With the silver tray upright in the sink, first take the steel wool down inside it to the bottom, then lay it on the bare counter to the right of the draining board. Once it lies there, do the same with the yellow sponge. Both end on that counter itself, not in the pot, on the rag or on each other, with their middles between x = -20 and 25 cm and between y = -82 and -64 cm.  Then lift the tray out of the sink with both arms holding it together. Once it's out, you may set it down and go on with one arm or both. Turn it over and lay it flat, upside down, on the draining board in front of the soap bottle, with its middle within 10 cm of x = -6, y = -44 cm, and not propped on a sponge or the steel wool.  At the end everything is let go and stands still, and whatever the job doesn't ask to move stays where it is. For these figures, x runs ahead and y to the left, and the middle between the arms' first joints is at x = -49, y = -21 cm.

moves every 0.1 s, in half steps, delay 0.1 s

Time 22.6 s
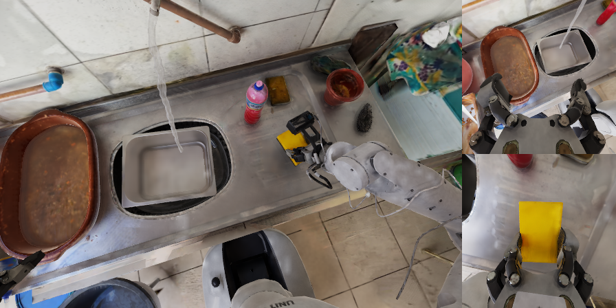C574 R557658303472584547587501550070e642612236 L397602238510559580599501486121e411615128

R626496533500522500490
R628496534500524500490
R631496526503530499490
R632498518501534498490
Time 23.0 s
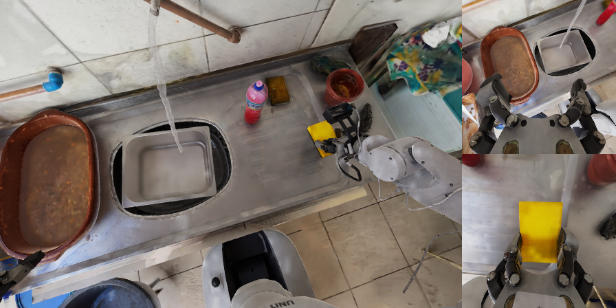C574 R586658310481584551595501532070e653603222 L397602238510559580599501486121e411615128

R630498502501538498490
R629498493503544499490
R618502477501546498490
R606502468498546499490
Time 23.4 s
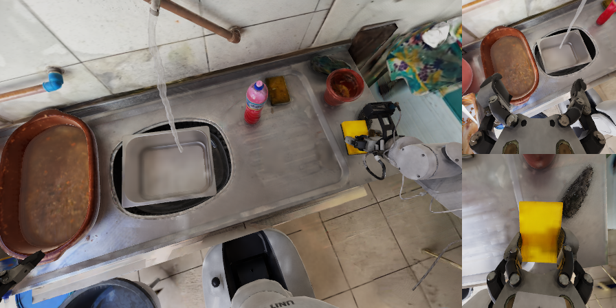C574 R612658309499584555600501501070e657593211 L397602238510559580599501486121e411615128

R596506466500546500490
R596510468501546498490e502456467
R571536478501532498490e499474487
R549560489501520498490
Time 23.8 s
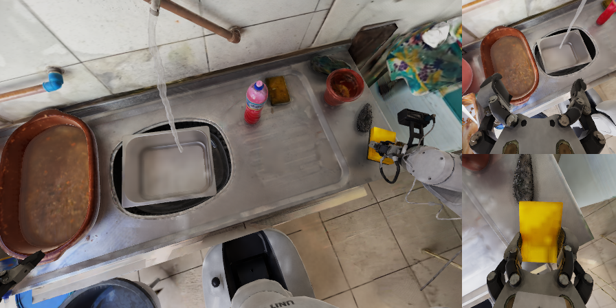C574 R631662303515583553596501471070e658587205 L397602238510559580599501486121e411615128

R524558494498510499490
R507540498
R499516502500500500530
R497504501499500502530
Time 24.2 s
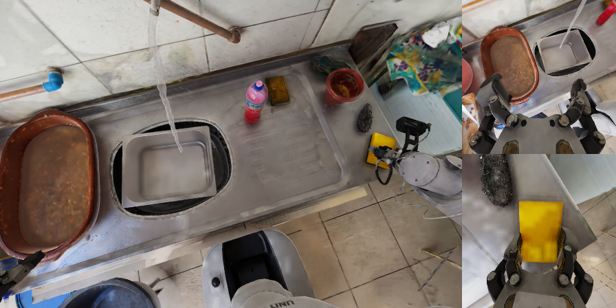C574 R634671302518584552594500467074e658588206 L397602238510559580599501486121e411615128

R497500501501500503525
R497498503502500501507
hold
R497496503
